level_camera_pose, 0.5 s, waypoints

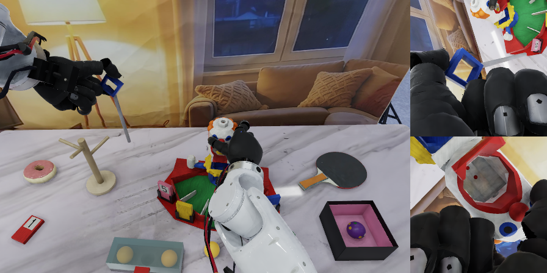R 58 494 497, -54 45 71, -82 -6 -58, 68, tips -77 -84 192, -63 -173 207, -50 -116 104, -25 -109 113, -14 -106 107. L -185 279 435, 78 32 54, -51 82 26, 32, tips -26 111 211, -7 141 206, -23 116 122, -2 109 119, 11 106 111. Camera 695, -1 69 72, 100 1 0
R514624374446545571418494442068t500500500i500500500m500500500r500500500l500500500 L454570359578532554449582526032t500500500i500500500m500500500r500500500l500500500

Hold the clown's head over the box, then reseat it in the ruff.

R514628374446545571418494443048t499499500i500499500 L429597355567541562441580511017
